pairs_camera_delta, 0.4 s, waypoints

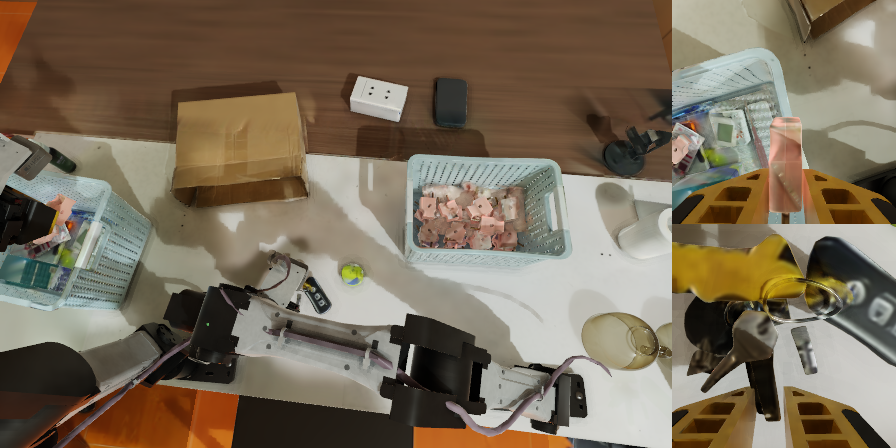R -99 156 657, 16 11 98, 91 38 -19, 13. L -411 -16 506, 17 0 99, 90 41 -15, 14. Camera 719, -4 -32 -95

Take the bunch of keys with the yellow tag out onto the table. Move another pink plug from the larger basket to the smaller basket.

R: position x=-1 y=-4 z=+4 rotation rx=+2.0 ry=+0.3 rz=-0.1 grip=-13 | L: position x=+4 y=+5 z=-5 rotation rx=+0.4 ry=-1.6 rz=-0.6 grip=-14
